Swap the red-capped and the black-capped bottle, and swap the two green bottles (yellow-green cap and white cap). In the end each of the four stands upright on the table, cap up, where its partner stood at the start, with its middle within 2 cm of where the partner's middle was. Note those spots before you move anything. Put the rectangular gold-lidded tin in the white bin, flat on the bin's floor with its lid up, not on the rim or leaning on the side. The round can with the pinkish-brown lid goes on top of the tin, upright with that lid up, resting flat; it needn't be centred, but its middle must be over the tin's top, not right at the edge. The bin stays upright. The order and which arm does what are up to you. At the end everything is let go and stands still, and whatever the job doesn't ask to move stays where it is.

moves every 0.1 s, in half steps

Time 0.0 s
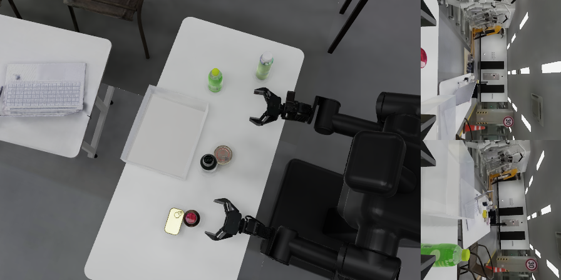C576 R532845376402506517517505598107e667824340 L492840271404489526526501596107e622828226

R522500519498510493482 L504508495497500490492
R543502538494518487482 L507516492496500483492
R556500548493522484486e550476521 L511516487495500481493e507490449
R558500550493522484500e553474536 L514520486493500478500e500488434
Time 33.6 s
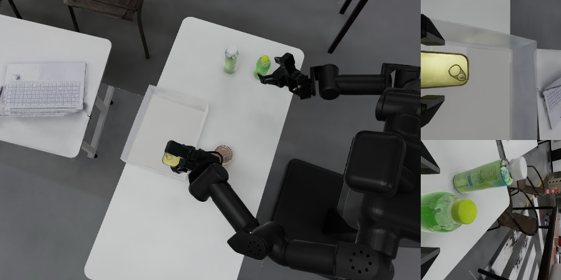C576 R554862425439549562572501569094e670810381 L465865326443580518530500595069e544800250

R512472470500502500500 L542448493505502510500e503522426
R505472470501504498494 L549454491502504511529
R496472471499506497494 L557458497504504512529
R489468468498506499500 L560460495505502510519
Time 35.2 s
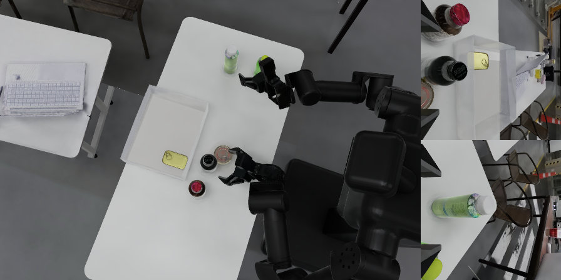C576 R534847416450549571582501557089e648819377 L509849318421554528534500594098e564818217

R471510514 L526534495501502503500
R476506512500504500500 L520526493
R483510511 L510524495499500502500
R487510506499502497500 L501520498
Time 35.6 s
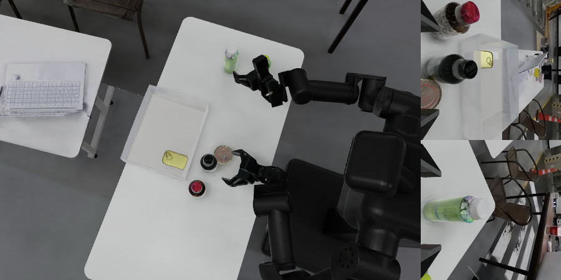C576 R530848419451549572583501555089e643821376 L511853318420552529534500594098e567819216

R491510507 L500520500499500502500
R491510507498502499500 L499516504e516510504
R491510507 L501518503499500502500e516510504
R489510506501502498500 L500518500
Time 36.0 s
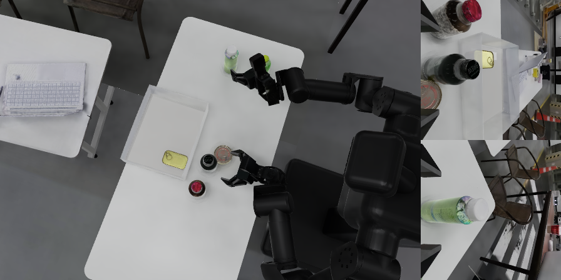C576 R527849421452549573584501554089e640821376 L510856318419551529534500594098e569820217

R494508504 L502514501499500502500
R499506497 L502508501
R501504498 L504504501
R501506498 L504504501
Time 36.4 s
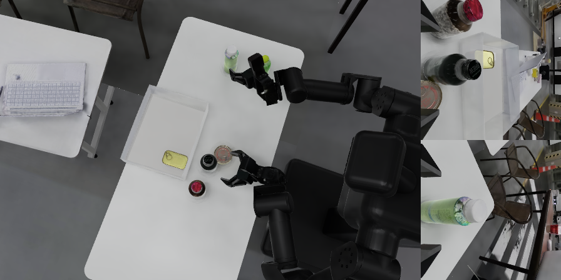C576 R527849421453549573584501554089e639821376 L510857318418550529534500594098e569821217

R503506497 L504502501
R503506497 L503504499
R503506497 L503504499
R503506497 L503502499
R503506497 L503502499
R503506497 L503504499
R503506497 L503504499
R503504499 L503504499
L503504499
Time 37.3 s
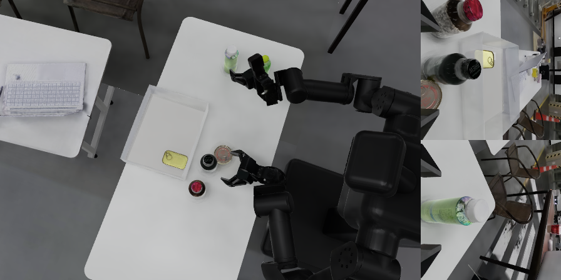C576 R527850421453549573584500554089e639821376 L510857318418550529534500594098e569821217

L503504499
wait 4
R485516522500504500500 L476514508500498500500
R473532543498508499500 L450530517500494500500
R478522530 L459516512502494501500
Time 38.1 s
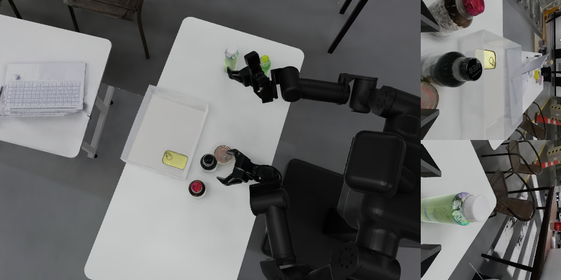C576 R525854426456550574586500551089e634821375 L506861320418550528532501595098e569821221

R477518532499506502500 L459516512502494501500
R470530544500506500500 L447526516502492501500
R471530540500506500500 L449522515500492500500
R474520535 L457518511
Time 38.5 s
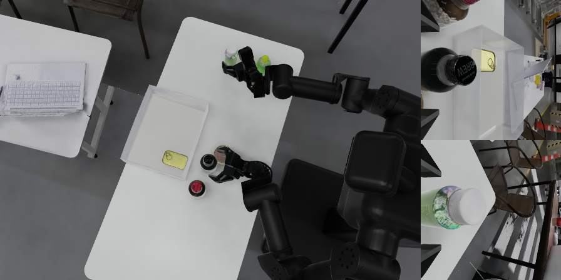C576 R520860433458550576588500548089e627820375 L497866323417551524528500596098e567822228

R478520530 L460516510
R486510520 L473508504
R493502506500500500460 L489498502502498501460
R496498500500500500460 L495496502502500501460
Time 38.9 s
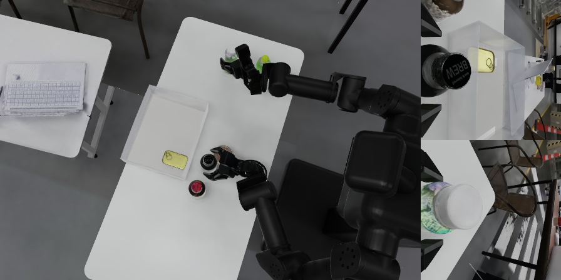C576 R518862437459550576588500547078e624819376 L493868324417551524528500596089e566821230

R496498499500500500460 L497496501502500501460
R496500499500500500460 L497496501500500500460
R498500499500500500460 L497496501500500500460
R498500499500500500460 L497496501500500500460
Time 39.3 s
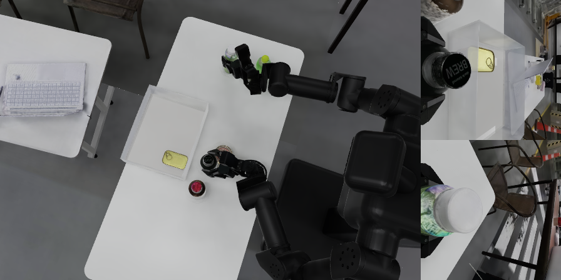C576 R518861437459550576588500547054e624819376 L493868324417551524528500596066e566821230

R498500499500500500460 L497496501502500501460
R498466499 L493464502
R498434499 L491430501
R498444506 L486438503
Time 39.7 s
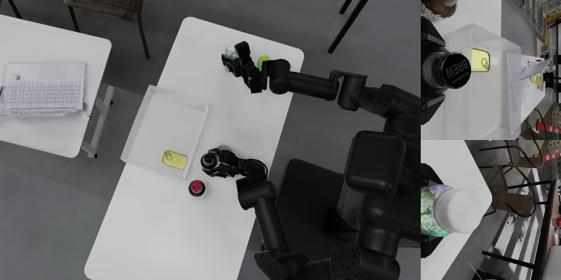C576 R517855436459551576588500547054e624819377 L493862324418551524528500596066e565820229

R500478506 L488470504
L496494500
R501498503 L496494500
R501498503 L496494500
L496494500
L497494501
L498496499
L498496499
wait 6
R493500491500492500490 L515498474
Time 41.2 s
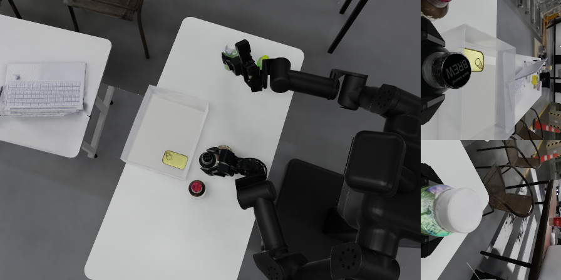C576 R517853436458550576588501548054e625818378 L492859323417550525528499596066e564820228

R486498482500484500490 L529498447
R488500482500486500490 L530506451
R486502482500486500490 L531504454
R482502474500482500490 L536500445
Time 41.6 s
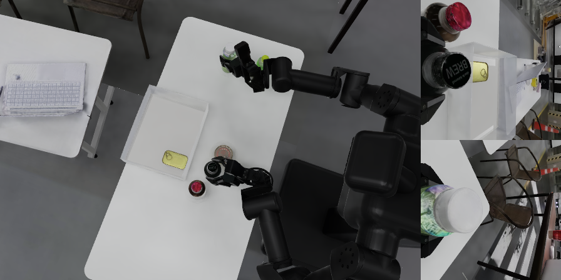C576 R514853433450550571582501557054e626818379 L498858313417550525528499596066e567819217

R481500471500478500490 L539504434
R486502480501484498490 L528506455
R486502482501486498490 L517504451
R479502472500480500490 L511498438
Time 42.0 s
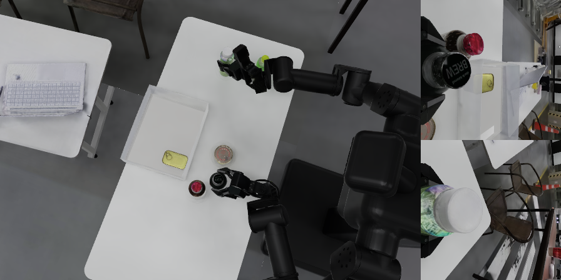C576 R512853429443550565576500565054e628817381 L502858304417550525528499596066e570817207

R477500472500478500490 L510500425
R486502482500486500490 L507502454e519488462
R486502482500486500490 L491504456e514488469
R479504477500482500490 L479504444500498500490
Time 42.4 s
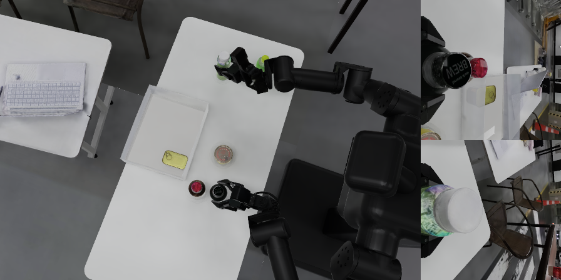C576 R508854424436550558567501574054e629816383 L503858293417550525529499596066e573814197

R478504474500478500490 L468504427
R485504483500486500490 L481504456
R488506487501488498490 L469506464
R483508478500484500490 L455510461
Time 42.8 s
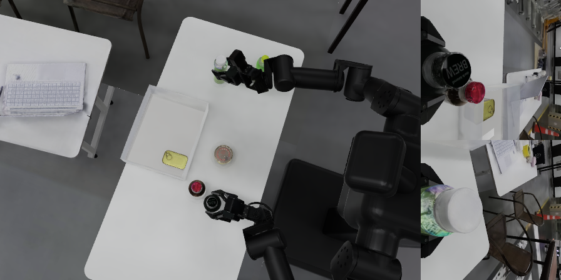C576 R505854420429550550558501582054e629815385 L497859283417550525528499596066e573809191

R483508478500482500490 L441510449
R489508485500486500490 L458506464
R489508489500492500490 L460512471
R489512489500494500490 L456516474
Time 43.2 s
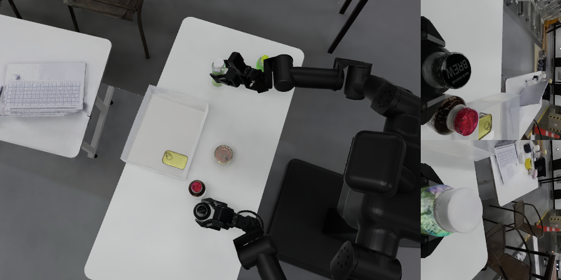C576 R502856417424550542549501587054e628814386 L487861275417550524528499596066e571806189

R488510487 L455516472
R490510487500496500490 L466512478
R490508487 L472510483
R495506492 L485506490
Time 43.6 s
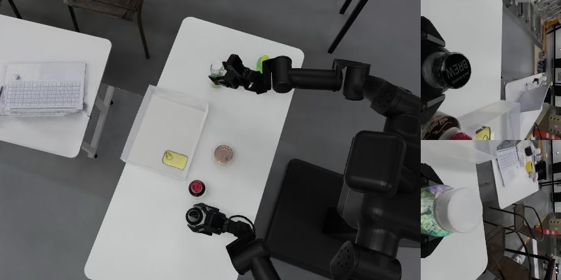C576 R501858416424550541548500588054e627814385 L480864271417550524527500596066e570806189

R495508492 L490510494
R495512492 L493514497
R493514491 L493516497
R493512491 L494514498
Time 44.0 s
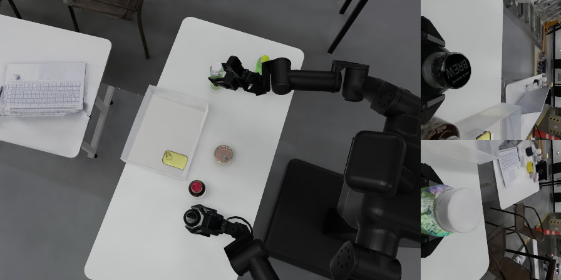C576 R501860415424550541548500588054e627814384 L478865270417550524527500596066e569806190

R495510492 L494516498
R495512492 L494514498
R497508492 L498510499
R496504494498498499535 L500506500498500499533
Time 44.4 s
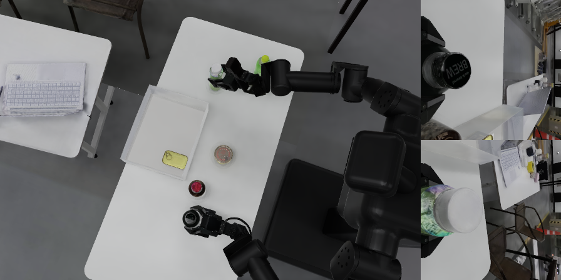C576 R500861414424550541548500588056e626815384 L477868269416550523527500596067e569807191

R496504494498498499535 L501504503500500500533
R497502497500498500530 L501504503500500500528
R498504495500498500511 L504510500499500497510
R500504496 L504510500
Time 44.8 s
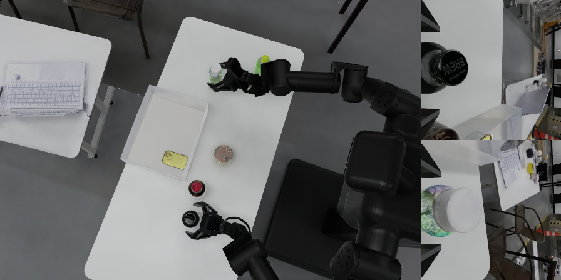C576 R500861414423550541547500588088e626815384 L477867269416549523527500596097e569807191

R499504497 L504508500
R499504497 L504508500
R499502497 L504508500
R499502497 L504508500
R499502497 L504508500
R500502496 L504506500
R499502497 L504506500
L503504499
R499502497 L503504499
R499502497 L502504501
R499502497 L502504501
L502504501
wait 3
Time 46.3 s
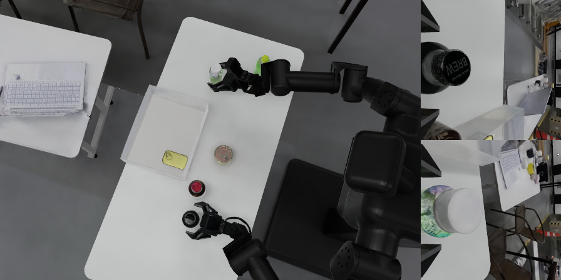C576 R500862414423550540547500588088e626815384 L477868269417550523527500596097e569807191

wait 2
R514490491 L525488501
R530480484 L549476502
R541474482 L559476519499508497509
R546472481 L560482534496514494509
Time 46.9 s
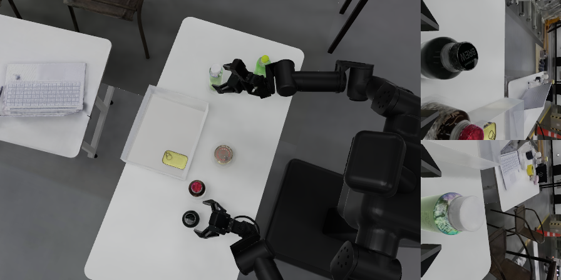C576 R505857410423550540546501589088e632815385 L487864272418552525530501595102e571805188

R541472482 L553484536497514492507
R540470486 L545486543497514492500
R538468485 L542488551496516494500
R537466487 L544488558496516494500
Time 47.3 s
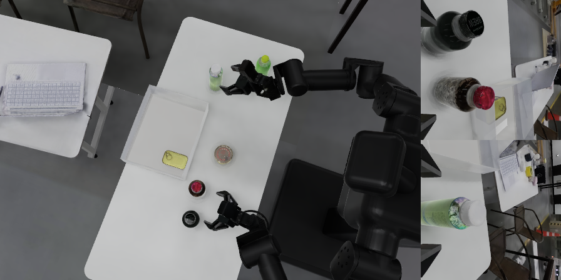C576 R513851406423550540546501589088e640813387 L497863281424557532540502592106e570805188

R530470488 L541492559497516492500
R522472493 L539494565497516492500
R519474495 L535496563496516494500
R511482498 L535496565497516492500
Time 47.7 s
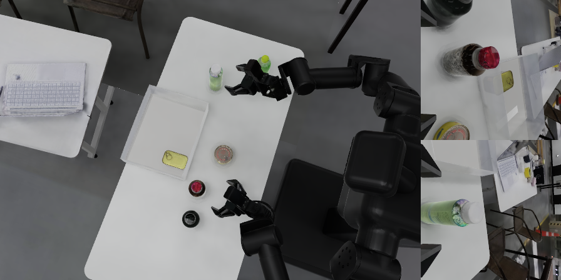C576 R517846404423550540546501589088e644812389 L505863294432563538551503586106e567807193

R506494502 L532500566497516492500e491524539
L530498565498516495500e492526542
L528502565498514493500
L528504565497516492500
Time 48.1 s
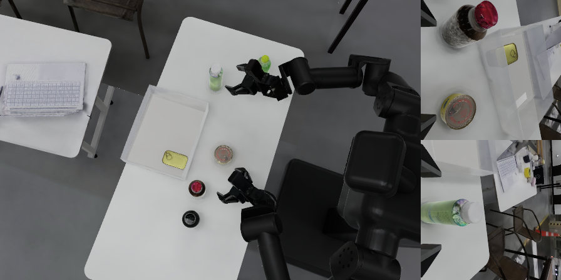C576 R517845404423550540546501589088e644812389 L512864307441567544561502579106e565812202

L528504567496516494500
L521508562496514494500
L518510554496512494500
L513508544498510495500
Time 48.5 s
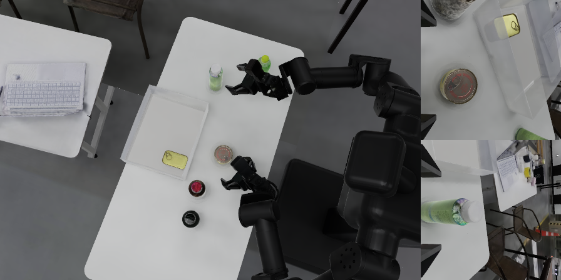C576 R517845405423550540546500589088e644812389 L517866319448571547568501573106e561814211

L510506536500508496500
L504502519
L501504513498504499500
L499510514498504499500
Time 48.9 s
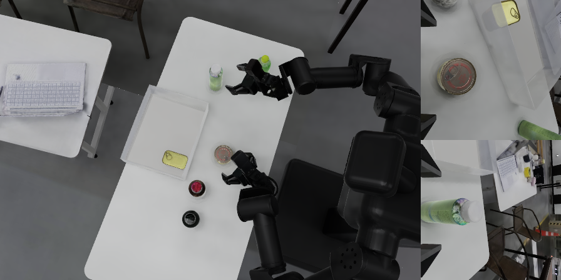C576 R517845405423550540547500589088e644812389 L518867323452573548571501570106e560814215

L498510516499504497500
L497508514
L497506514498504499500
L499506513
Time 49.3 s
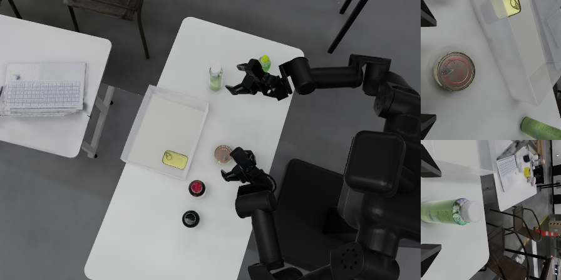C576 R517845405423550540547500589088e644812389 L518869326454574549573500568106e559814218

L496506511498502499500
L498504510
L498500506
hold
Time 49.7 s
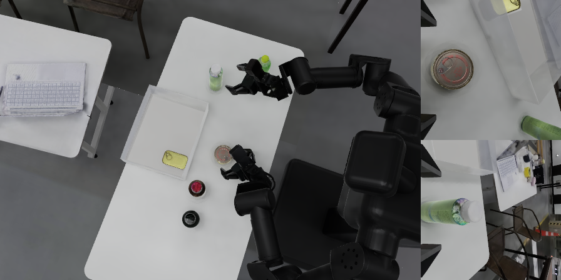C576 R517845405423550540547500589088e644812389 L518870328454574549574501568106e558815221

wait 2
L487520512
L476540523
L469550529
L468554533
